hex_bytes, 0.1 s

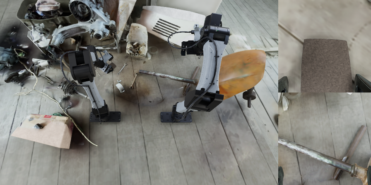R 279 564 506, -2 88 48, 100 2 0, 98. L -243 864 626, 36 85 37, 73 -2 -68, 80. Camera 879, 0 91 42, 100 0 0

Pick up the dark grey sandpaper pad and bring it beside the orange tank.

8008008008008008000008008008008067FF80646C
